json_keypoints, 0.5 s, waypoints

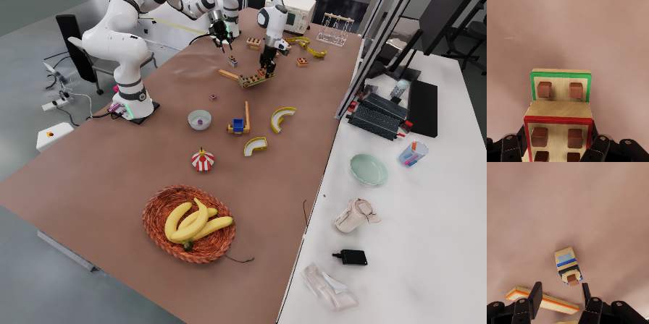R 162 163 86, 56 -24 -80, 64 73 23, 50. L 480 51 77, -6 -12 -99, 78 -63 3, 64. Camera 851 -1151 851, -20 55 -81, 90 43 7
{"right": {"points": [95.3, 192.4, 181.6, 139.5, 137.8, 78.2, 184.5, 189.2, 94.0]}, "left": {"points": [487.1, 64.8, 195.9, 512.5, 24.3, 78.0, 447.1, 77.6, 75.8]}}

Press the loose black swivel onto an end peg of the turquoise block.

{"right": {"points": [84.6, 215.6, 164.4, 143.6, 145.1, 79.8, 176.0, 206.8, 79.6]}, "left": {"points": [474.1, 68.7, 179.9, 492.1, 39.9, 62.7, 450.2, 53.7, 61.1]}}
